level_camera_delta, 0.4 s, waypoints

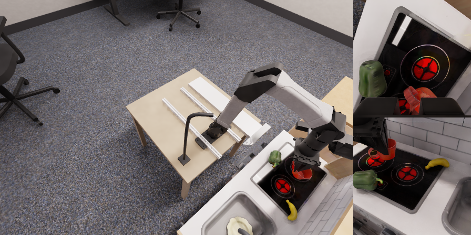R 461 676 214, 13 99 -4, 90 -14 -41, 3. Camera 743, 0 83 56, 100 0 0

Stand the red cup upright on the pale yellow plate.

R385458476496544497497
